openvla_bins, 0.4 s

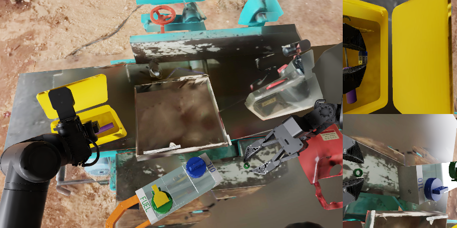R 231 151 759, -64 60 48, -41 -79 45, 29. L -270 44 811, -21 -9 97, 93 -32 18, 26. Camera 757, 0 -48 -88

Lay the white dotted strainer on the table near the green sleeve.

98 102 90 125 118 122 80 146 120 84 130 155 116 0
